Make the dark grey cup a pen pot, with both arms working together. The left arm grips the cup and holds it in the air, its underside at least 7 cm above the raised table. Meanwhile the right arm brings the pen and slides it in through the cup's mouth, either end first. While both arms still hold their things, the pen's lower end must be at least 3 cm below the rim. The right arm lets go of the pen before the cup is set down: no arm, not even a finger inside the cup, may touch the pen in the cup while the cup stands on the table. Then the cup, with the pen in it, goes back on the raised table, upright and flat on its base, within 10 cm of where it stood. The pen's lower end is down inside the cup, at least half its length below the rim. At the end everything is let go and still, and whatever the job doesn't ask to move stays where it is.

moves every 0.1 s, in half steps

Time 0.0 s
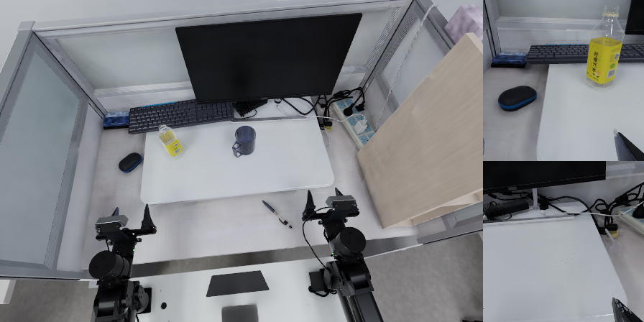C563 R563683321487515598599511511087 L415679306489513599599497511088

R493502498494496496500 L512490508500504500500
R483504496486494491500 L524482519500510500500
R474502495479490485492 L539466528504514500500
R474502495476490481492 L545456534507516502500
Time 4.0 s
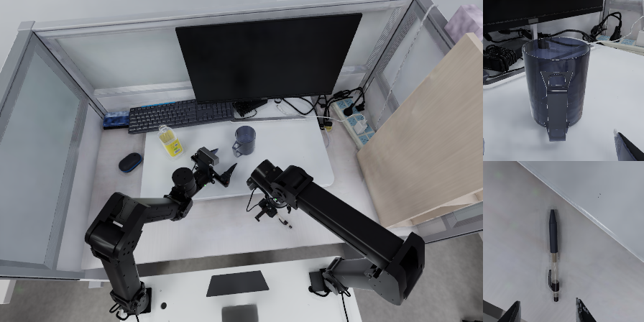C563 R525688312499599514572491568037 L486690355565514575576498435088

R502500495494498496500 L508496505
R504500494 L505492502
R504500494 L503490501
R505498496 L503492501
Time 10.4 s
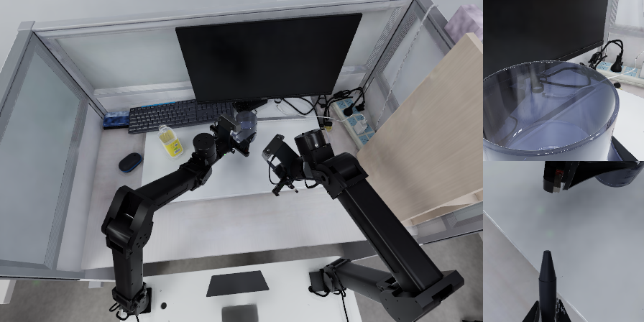C563 R523662330453581536561500579010 L503672374566512574575499434074

R478444538514488525491 L500492500
R478442543515486527491 L500494500
R479446540516488524491 L500494500
R477446541516486526491
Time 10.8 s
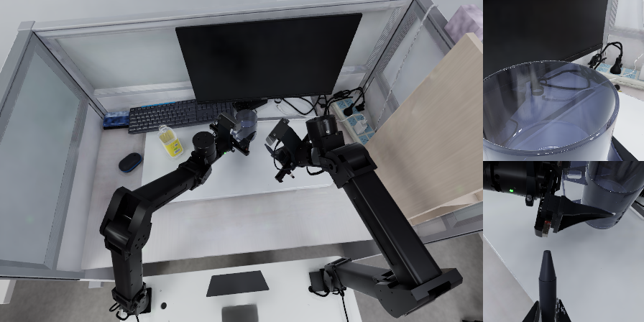C563 R521653338440570539557503582010 L503670374566512574575499434074

R477440547517486528491
R479446545515488527491 L500504500
R476446544516488526491 L500504500
R474442549517486528491
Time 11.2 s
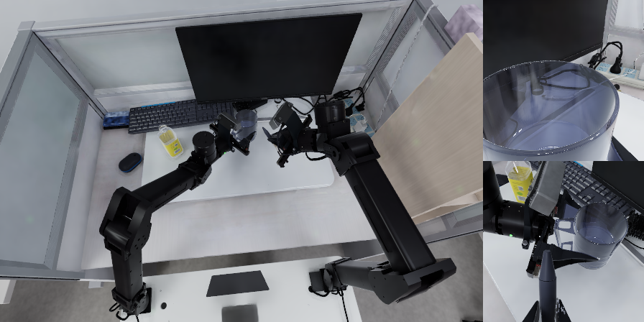C563 R518644346429557541552504585010 L503671374566512574575499434074

R474446544516488524491
R472448545516488526491
R470448550515488528491
R471452548515488527491
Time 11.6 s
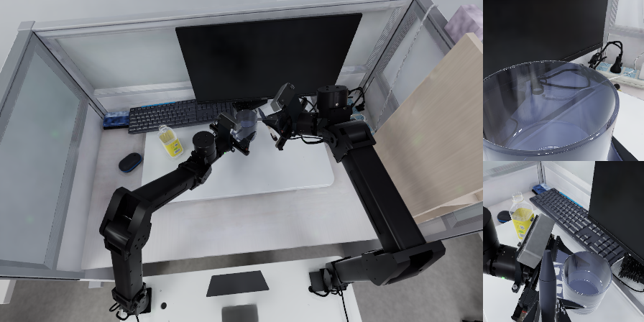C563 R514635356419542541547504588010 L503671374566512574575499434074

R469454548516488526491
R462452551517488528491
R464458546516488524491
R460466546516488526491
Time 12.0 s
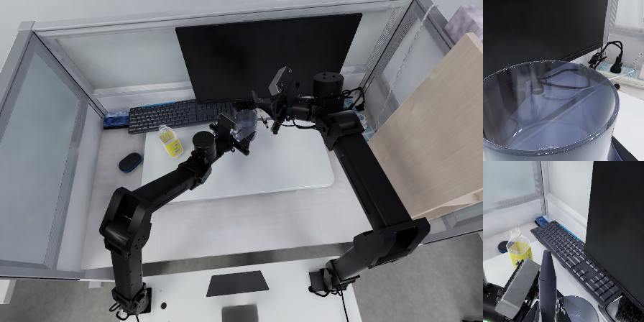C563 R508629366412527540542503591010 L503671374566512574575499434074

R450470549517488528491
R462476534514490520491
R463488525509494512491
R457494527507496506491
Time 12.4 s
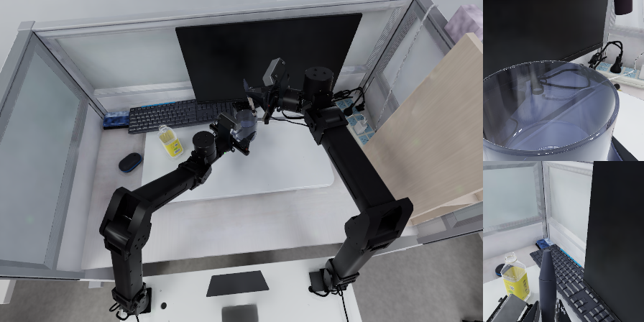C563 R501628373409515537538502592010 L503671374566512574575499434074

R461524526
R474546521
R491554510
R500556504
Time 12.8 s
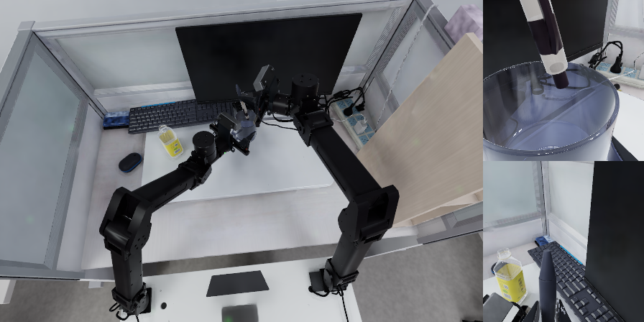C563 R497638376408516537538504592010 L503671374566512574575499434074

R501530502
R502520499507498502491
R504526499507498502491
R505532496
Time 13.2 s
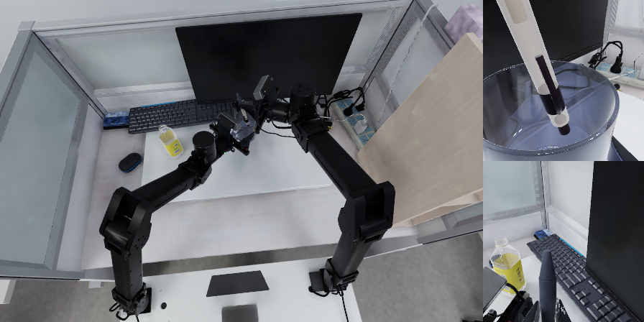C563 R497645376409516537538504592010 L503671374566512574575499434074

R503514497505498502491
R500508496507496502491
R502508495507496502491
R502512495505496502491
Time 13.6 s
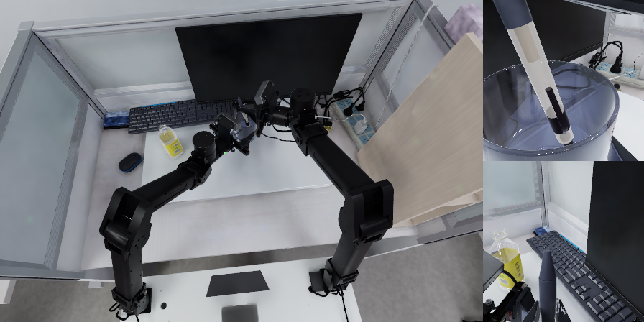C563 R498649375409516537538504592010 L503671374566512574575499434074

R503510497505498502491
R501508497505498502491
R501508497505498502491
R501508497505496502491
